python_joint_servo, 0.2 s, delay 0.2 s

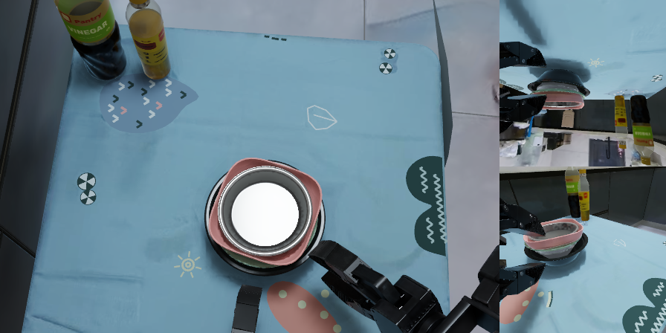R joints -9 -60 60 -112 -129 -7 -4, 349 -101 88, 55 63 -56, -39 -40 -83, 17. L joints 8 13 -71 -92 113 -64 -14, 298 -10 60, 92 -10 -37, 37 -4 93, 14. Camera 152 -21 924, 35 2 -93, 7 -100 0
right.servo_j([-0.149, -1.046, 1.047, -1.958, -2.248, -0.114, -0.070])
right.gripper.move(0.017)
left.servo_j([0.148, 0.228, -1.247, -1.601, 1.972, -1.114, -0.247])
left.gripper.move(0.014)

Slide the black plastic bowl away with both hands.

right.servo_j([-0.161, -1.025, 1.066, -1.781, -2.209, 0.022, 0.161])
right.gripper.move(0.013)
